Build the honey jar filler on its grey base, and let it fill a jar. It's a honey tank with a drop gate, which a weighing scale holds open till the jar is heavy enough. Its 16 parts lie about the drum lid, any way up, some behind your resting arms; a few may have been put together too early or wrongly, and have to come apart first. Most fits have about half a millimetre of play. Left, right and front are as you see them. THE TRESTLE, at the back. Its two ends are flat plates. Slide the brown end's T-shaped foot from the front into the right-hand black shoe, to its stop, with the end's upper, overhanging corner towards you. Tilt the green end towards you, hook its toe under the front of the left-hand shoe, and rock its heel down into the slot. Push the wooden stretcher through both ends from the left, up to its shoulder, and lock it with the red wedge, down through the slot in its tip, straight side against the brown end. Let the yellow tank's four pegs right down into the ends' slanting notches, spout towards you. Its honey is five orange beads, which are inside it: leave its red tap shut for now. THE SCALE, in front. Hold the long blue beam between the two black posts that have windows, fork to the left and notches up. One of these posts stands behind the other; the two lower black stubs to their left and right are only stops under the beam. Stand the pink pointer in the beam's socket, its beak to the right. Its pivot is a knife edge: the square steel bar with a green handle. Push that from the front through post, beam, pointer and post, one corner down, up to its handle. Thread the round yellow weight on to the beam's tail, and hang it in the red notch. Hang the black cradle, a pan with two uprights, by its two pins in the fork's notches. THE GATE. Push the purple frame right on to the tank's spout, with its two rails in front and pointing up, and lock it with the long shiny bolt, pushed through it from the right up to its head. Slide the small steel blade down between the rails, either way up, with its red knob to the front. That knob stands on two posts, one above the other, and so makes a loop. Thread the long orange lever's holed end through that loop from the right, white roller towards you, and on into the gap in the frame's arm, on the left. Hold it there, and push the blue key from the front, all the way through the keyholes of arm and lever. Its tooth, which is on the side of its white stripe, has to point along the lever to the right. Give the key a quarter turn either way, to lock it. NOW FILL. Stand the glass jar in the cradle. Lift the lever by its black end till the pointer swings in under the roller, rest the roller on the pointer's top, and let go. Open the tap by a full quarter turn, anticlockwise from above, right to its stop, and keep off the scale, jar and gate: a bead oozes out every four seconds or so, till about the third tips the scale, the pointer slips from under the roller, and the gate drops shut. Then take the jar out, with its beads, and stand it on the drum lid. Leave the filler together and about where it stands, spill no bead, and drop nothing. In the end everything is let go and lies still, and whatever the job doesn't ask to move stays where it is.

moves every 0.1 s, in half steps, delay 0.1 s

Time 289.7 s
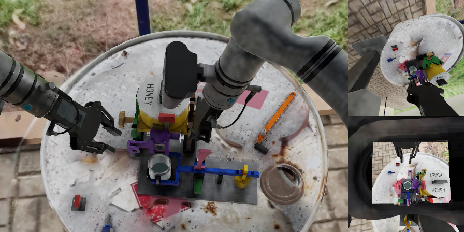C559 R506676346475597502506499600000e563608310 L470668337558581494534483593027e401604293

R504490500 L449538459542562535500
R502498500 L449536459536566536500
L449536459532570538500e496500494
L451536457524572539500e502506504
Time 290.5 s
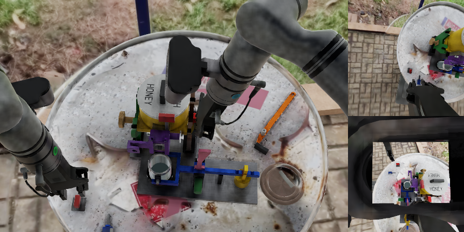C559 R507674346475597502506499600000e564606309 L449686318503600500600497505027e399602292

L491546491502520508500
L498530496500508502500
L502510496
hold
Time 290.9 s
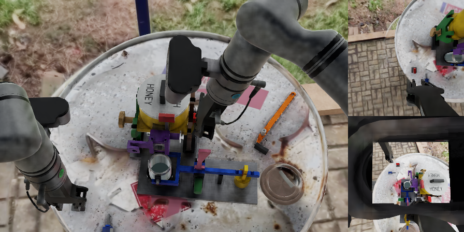C559 R507674346475597502506499600000e564606309 L448691316499600501600501496027e401604293

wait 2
L500512506
L501522510
L501538510
L501548514
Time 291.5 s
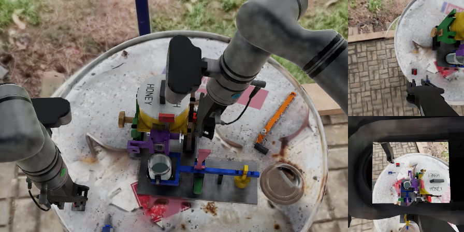C559 R507674346475597502506499600000e564606309 L448694318499600501600501496027e401606294

L502552508
L502552504
L502542500
L502532498
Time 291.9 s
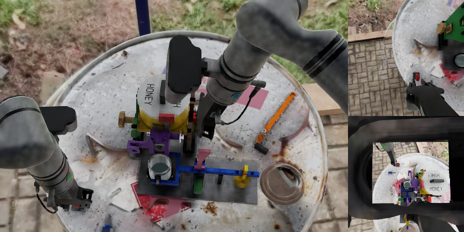C559 R507674346475597502506499600000e564606309 L448705320499600501600501496027e402613294

L502516498
L500506498
hold
hold
